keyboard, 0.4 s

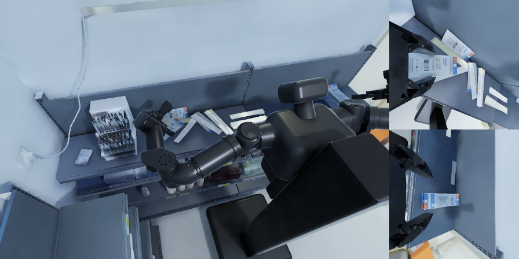R 1005 849 911, -20 72 66, 96 1 29, 103. L -154 933 709, 26 87 42, 72 11 -69, 76. Camera 1027, 0 80 60, 100 0 0

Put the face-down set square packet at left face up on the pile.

R> x1 L> d5 r1 w3 e1 x13
